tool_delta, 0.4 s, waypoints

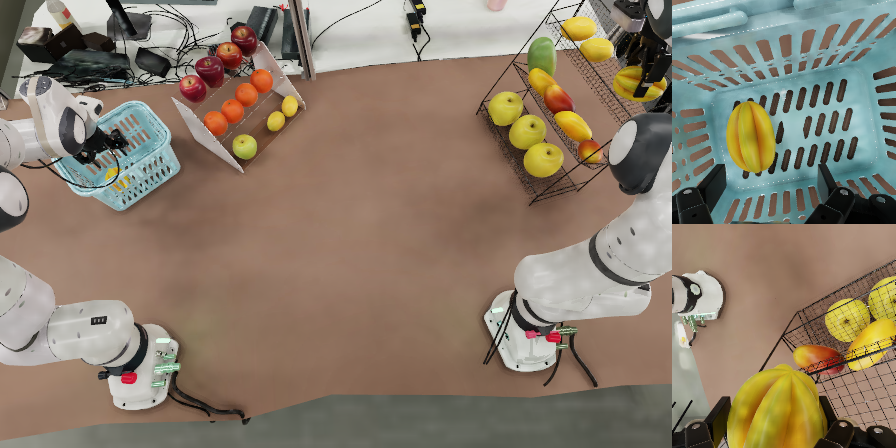R 681 714 654, 3 93 -38, 16 37 92, 75. L -715 1008 663, -8 99 9, 86 2 52, 82. Camera 1158, -2 92 40, 100 2 0

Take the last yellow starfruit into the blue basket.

R665483490512539497459 L455599404468499523508
